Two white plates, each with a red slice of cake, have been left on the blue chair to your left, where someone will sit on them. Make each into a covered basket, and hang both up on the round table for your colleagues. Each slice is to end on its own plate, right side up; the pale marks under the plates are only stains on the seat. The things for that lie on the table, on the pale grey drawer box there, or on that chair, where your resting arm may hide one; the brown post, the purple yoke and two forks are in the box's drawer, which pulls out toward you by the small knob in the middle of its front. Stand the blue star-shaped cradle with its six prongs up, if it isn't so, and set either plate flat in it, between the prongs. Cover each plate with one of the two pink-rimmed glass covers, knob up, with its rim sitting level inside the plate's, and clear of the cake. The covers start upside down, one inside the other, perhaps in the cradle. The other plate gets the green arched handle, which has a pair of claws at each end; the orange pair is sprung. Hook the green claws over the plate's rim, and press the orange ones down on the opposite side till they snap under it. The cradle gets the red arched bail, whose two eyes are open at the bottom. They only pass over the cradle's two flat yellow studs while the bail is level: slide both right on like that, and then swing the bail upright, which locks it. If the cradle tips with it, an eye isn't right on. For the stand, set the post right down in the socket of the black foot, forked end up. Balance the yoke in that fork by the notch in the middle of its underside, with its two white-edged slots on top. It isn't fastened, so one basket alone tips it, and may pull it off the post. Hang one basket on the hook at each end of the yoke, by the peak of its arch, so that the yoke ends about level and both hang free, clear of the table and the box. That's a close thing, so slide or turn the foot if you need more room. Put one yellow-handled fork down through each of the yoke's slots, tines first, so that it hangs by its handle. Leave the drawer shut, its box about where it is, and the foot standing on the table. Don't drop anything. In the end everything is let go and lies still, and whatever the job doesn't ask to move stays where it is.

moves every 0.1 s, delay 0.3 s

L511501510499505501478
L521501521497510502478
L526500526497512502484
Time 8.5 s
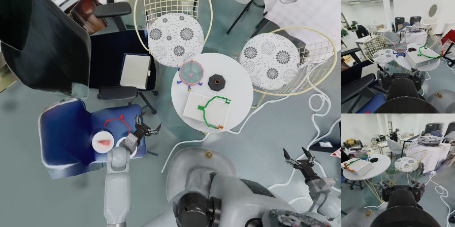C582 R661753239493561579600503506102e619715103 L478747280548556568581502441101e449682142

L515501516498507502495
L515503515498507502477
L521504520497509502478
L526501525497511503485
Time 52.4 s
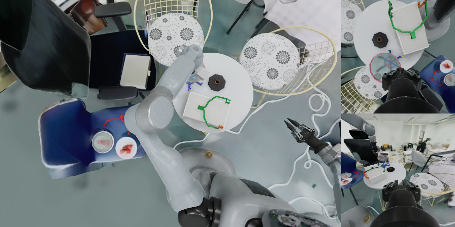C582 R644735274454551572584501554021e686695129 L518752332500600501441501419004e480629265

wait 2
L507489493498499493497
L515478485496498486497
L509483492498498490497
R488492505505496500505e506494505 L509485491499499491497
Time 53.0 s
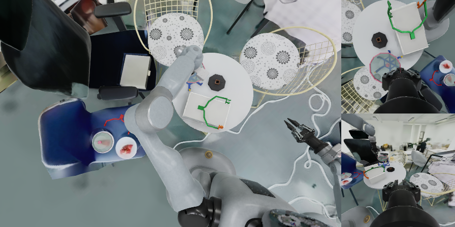C582 R644735274454551572584501554021e686695129 L519752330502600500441501419004e479629264

R475485511510492500505e509495511 L514481486497499488497
R476488509508493499500 L511482489498499489497
R476487509509493499506 L512482490498499490497
R472482511511491499505 L514479486497499487497
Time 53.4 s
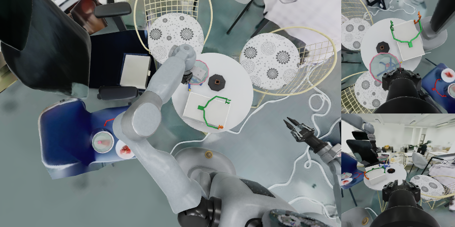C582 R641732275451547573582498557023e687694130 L523745325518598496444507417004e471629259

R476486510509493499500 L512481490498499489497
R477486510509493499506 L510482489498499489497
R472484511510492499506 L514479486498500487497
R477485510509493499500 L510482489498499489497
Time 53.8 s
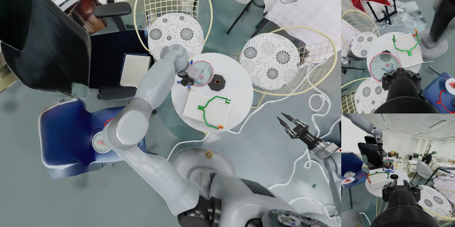C582 R631726279443537573575488565029e690694136 L528737320534594492447512416004e463630253

R477485509509493499506 L511482488498499489497
R473483510511492499505e497520519 L514478486498500487497
R476485509509493500500e495521517 L511481489498500489497
R476484510509494500506 L511481489498499489497
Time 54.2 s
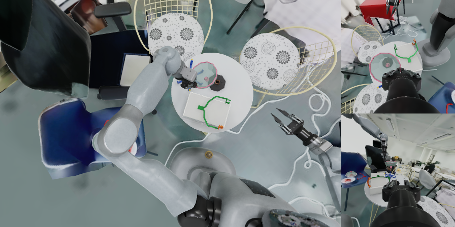C582 R621720283436529571568478570035e691697143 L532730315549586490451518415004e456632248

R473482511511493498506 L512477487498499487497
R475484508510493499500 L510481488498500489497
R476484509510493499500 L511481488498500489497
R472483510511492499500 L513478486498500487497
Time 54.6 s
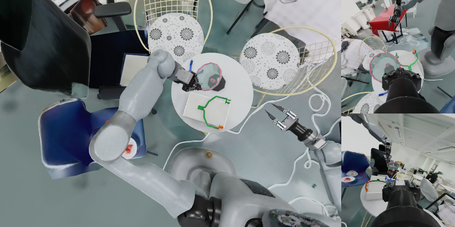C582 R611714287429520568560466572042e690704150 L537722309564576488456523413004e451636243

R475484508509493499500 L509481488498500489497
R476484509509493499500 L510481488498500490497
R472482510511492499500e486521530 L512478486497500488497
R475484509510494499500e486519527 L510480487498500489497
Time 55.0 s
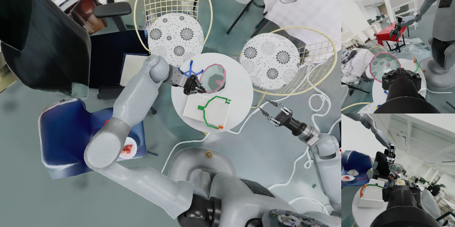C582 R600707291423511562552454572044e687712160 L541714304576563485460527412004e446639238

R475484509509494499500 L509481487498499489497
R474483508510493498500 L510479486497500488497
R475484508509494498500 L510481488498500489497
R486491505505496499500 L506489493499500494497
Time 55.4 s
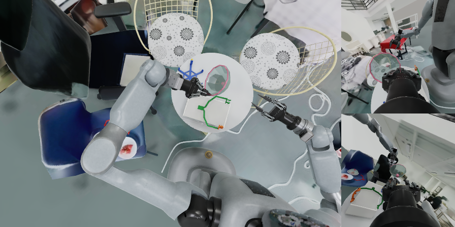C582 R590701294417505556544443570044e683719170 L545706299585550484465530411004e443643234

R478486507508494499500 L508483489498500491497
R466480511513492497500 L512472483496500485497
R475484507509494499500 L508483487497500490497
R494495503e493504509 L503496496
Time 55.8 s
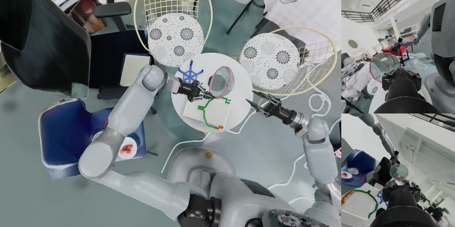C582 R581696297413501549537434566044e679722181 L549699294591537483470532410004e440646231

hold
hold
hold
hold
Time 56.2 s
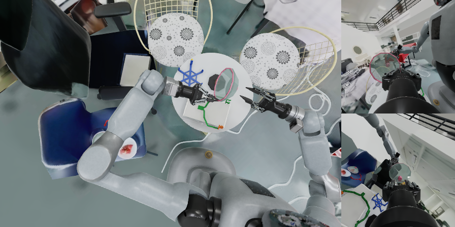C582 R574691299410498544532427561044e675724189 L551694290595527482473532409004e439648228

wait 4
R491500503
R485500506500501499500
R484499506
R487498505
R492498503
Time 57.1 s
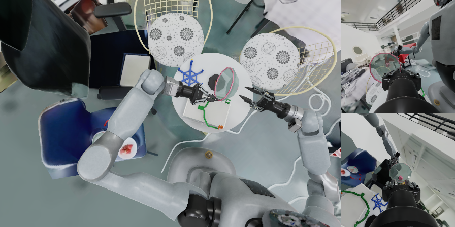C582 R572692300410498544531427561044e674725190 L551693291595527482473532409004e439648228

R494499503
R494499504
R493499503
R494500503
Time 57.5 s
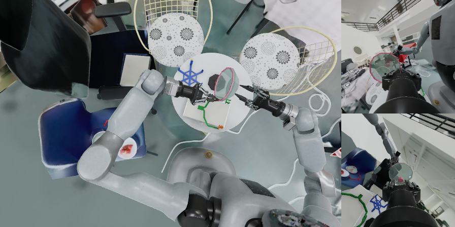C582 R568691302410498544531427561044e671726194 L551693291595527482473532409004e439648228

R495500503499501500500
R495500503
R495498502
R496498501500500500460
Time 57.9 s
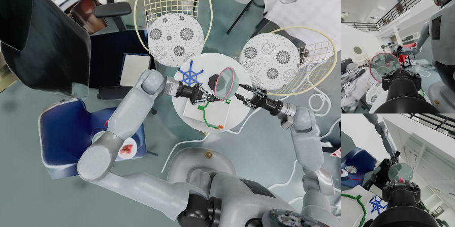C582 R566692303411499545532427561044e670726195 L551693291595527482473532409004e439648228

R499499500500500500460
R499499500500500500467
R499500499500500500477
R499500499500500500477
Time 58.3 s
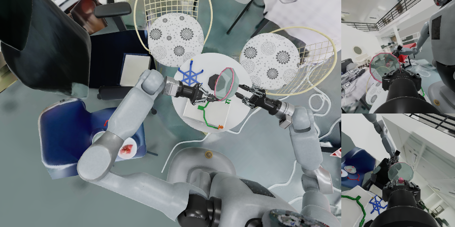C582 R564691304411499545532428561029e669727196 L551693290595527482473532409004e439648228

R499500499500500500477
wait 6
L500500500500500500518
L500500500500500500518
L488497502500500500514
R501499501 L476495504
R501499502 L468501512499497502500
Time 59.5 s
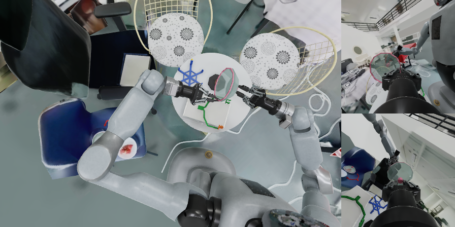C582 R564691304411499545532428561024e669727196 L551693291595526482474532409011e439648228

R501499501 L467509515497496504500
R501499501 L471511512497496504500
R514506497499502499490 L480519514496494505505
R527513493498504497490 L486528515495493506505
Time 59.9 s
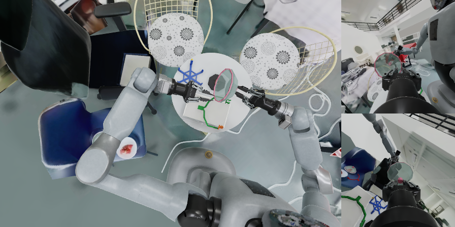C582 R564692303411499545532428561024e669727196 L543692293595528483474531408020e438649226

R533516492497506497490 L488533515494492507500
R521509494498504498490 L492524509496495506500
R521510493498503498490 L492523508496495506500
R527512492497505497490 L490528512495494507500
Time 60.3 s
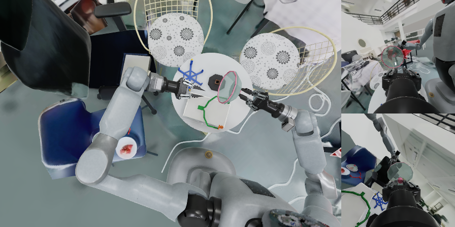C582 R570696301412503548532428562024e673725190 L535700300594533490481524405024e437649226

R533517491496506497490 L488533513494493508500
R521509493498504498490e505497480 L492523509496495505500
R521510494498504498490e505497480 L492523508496495505506
R526511491497505497490 L489529511495493507506
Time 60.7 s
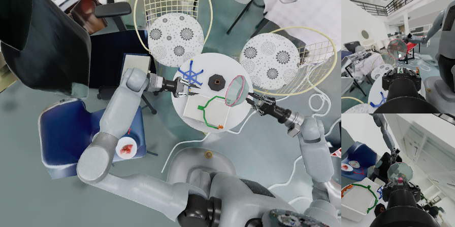C582 R580701298416508553533430563024e678722181 L532710305591541496488517402024e438649227

R533516491496506496490 L487533512494493508500
R521509494498504498490 L491523507496496506500
R521510494497504498490 L491523508497495506500
R527512491497505497490 L489528511496493507500
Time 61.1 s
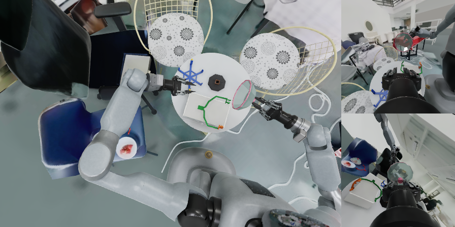C582 R590707294420514558534431564024e682719171 L528719311587548502497511401029e439648229

R533515490496507495490 L487533510494493508500
R521510493497504497490 L491522507496496506500
R521509493498504497490e502493482 L491522507497495506506
R528513491497505497490e502489477 L488528510496493508506
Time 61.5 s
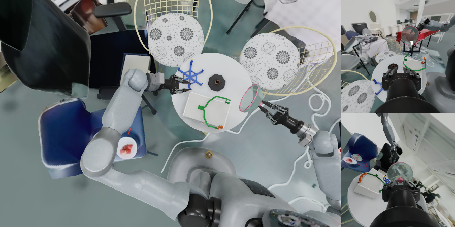C582 R601712291425521562535432565024e686713161 L524729315582556507505506400029e440648232

R532516489495506496490 L486533509495493509500
R521510493497505497490 L491522506497496506500
R521510493497505497490 L490522506497495506500
R527513490496505496490 L487528509496493508500
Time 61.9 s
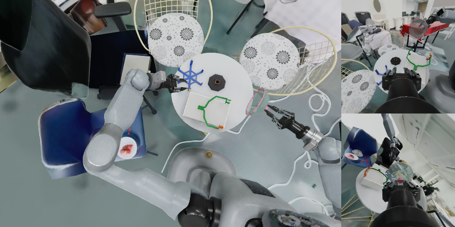C582 R611718287430527566536434566024e688708153 L520738320576564512514502401034e442647235

R533515489496506495490 L487532509496493509500
R522509493497505497490 L491522506497496506500
R522510492497505497490 L490522505497495506500
R528512490497505496490 L486527509497493508500
